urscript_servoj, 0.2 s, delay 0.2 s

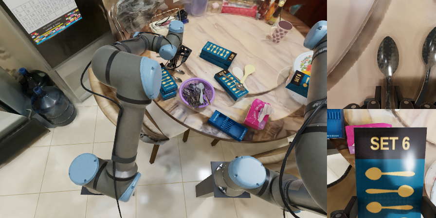R joints -116 -80 -102 -90 89 -80, 313 -606 310, 0 0 -100, 81 -58 0, 83. L joints -108 -133 -77 -59 91 99, 658 -44 21, 0 -1 -100, -89 45 -1, 20. Camera -127 -2 933, 47 2 -88, 2 -100 -1
servoj([-2.0162, -1.3883, -1.7756, -1.5678, 1.5468, -1.3931]) # right
rq_move(14) # right
servoj([-1.8845, -2.3218, -1.3434, -1.0248, 1.5892, 1.7259]) # left
rq_move(196) # left

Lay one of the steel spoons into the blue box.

rq_move(15) # right
servoj([-1.8847, -2.3297, -1.3410, -1.0261, 1.5892, 1.7259]) # left
rq_move(255) # left
